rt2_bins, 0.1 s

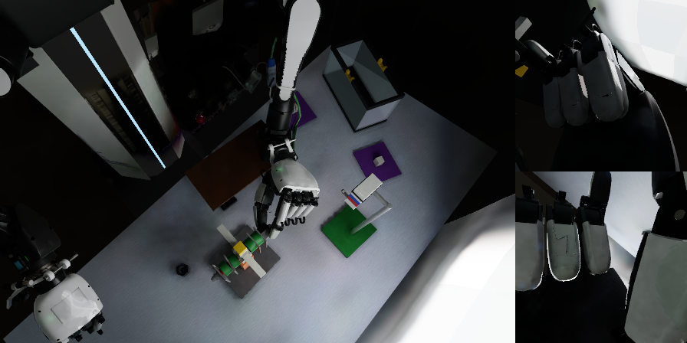R 326 -344 129, 0 10 -99, -100 4 1, 46, tips 39 103 69, 40 33 75, 23 74 8, 39 72 -5, 53 72 -17. L 451 53 176, 12 -99 -6, 73 5 68, 28, tips 30 -99 71, 31 -45 74, 19 -74 9, 32 -73 -5, 47 -73 -20. Camera 541 -50 857, -27 23 -93, 65 76 0

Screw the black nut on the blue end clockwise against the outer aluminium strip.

0 128 128 128 128 128 128 120 128 128 128 128 128 128 128 128 128 128 128 128 128 128 128 128 128 128 128 129 128 100 127 123 129 128 132 129 128 128 128 128 128 128 128 128 128
